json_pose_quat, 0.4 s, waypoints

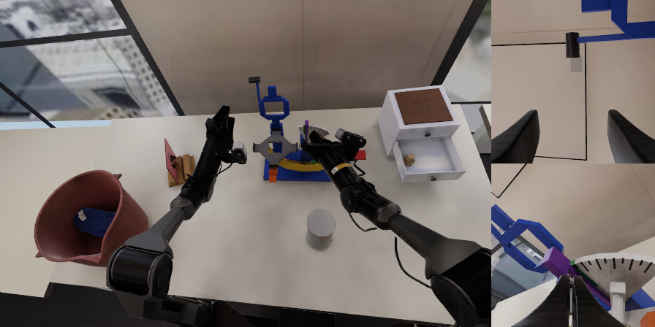R 463 -19 250, 89 42 -17, 20 -70 -69, 0. L 482 216 323, 96 -23 14, 14 2 -99, 52. Camera -6 1 892, 50 22 -84, 12 -98 -18
{"right": {"position": [0.463, -0.019, 0.250], "rotation": [0.368, -0.753, 0.128, -0.529], "gripper": 0.000}, "left": {"position": [0.482, 0.216, 0.323], "rotation": [0.481, -0.394, 0.526, -0.581], "gripper": 0.052}}

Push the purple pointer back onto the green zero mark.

{"right": {"position": [0.460, -0.020, 0.256], "rotation": [0.372, -0.749, 0.124, -0.534]}}
